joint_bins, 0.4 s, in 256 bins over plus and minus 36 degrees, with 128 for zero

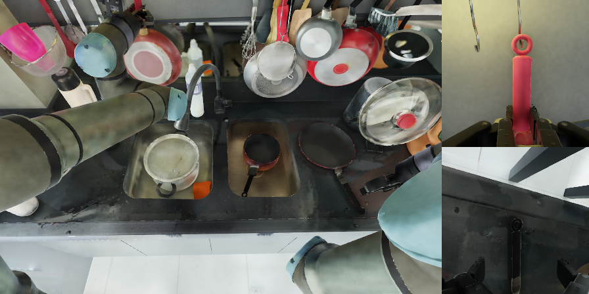R joints 36 -94 130 -116 -80 -67, 345 -471 254, 4 26 -96, -22 94 25, 88. L joints 70 -67 99 -203 -74 183, 794 236 576, 99 -7 -15, -9 -99 -9, 22. Camera 73 3 922, 55 -1 -83, -2 -100 0

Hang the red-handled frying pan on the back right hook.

128 128 128 128 128 128 255 128 129 128 127 128 128 0
